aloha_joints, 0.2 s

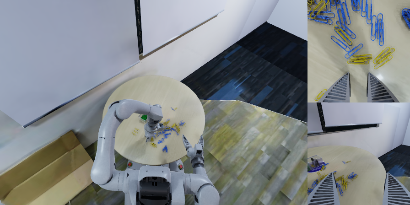R joints -142 5 8 -166 4 -23 8, 363 -256 165, 94 1 -34, 0 -100 -1, 119. L joints -48 -1 137 -96 -113 57 -8, 392 74 19, -5 18 -98, -97 -24 0, 40. Camera -142 0 1317, 56 2 -83, 4 -100 0
[-0.830, -0.009, 2.395, -1.670, -1.971, 0.987, -0.139, 0.33, -2.481, 0.088, 0.139, -2.900, 0.076, -0.409, 0.134, 0.99]

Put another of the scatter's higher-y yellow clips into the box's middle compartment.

[-0.868, 0.037, 2.385, -1.760, -1.872, 0.943, -0.179, 0.33, -2.481, 0.088, 0.139, -2.900, 0.076, -0.409, 0.134, 0.99]
